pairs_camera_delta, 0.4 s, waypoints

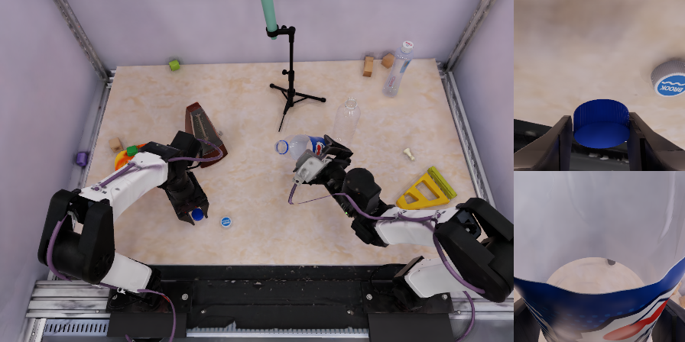R 150 -56 919, -48 -73 49, 57 -68 -46, 61. L -153 114 960, 10 46 88, 87 -47 15, 31. Camera 952, -4 -48 -87

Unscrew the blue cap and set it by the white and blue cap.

R: rotation rx=+0.0 ry=+0.1 rz=+0.0 grip=-41 | L: position x=-7 y=+32 z=+45 rotation rx=-2.1 ry=-3.1 rz=+0.9 grip=-31
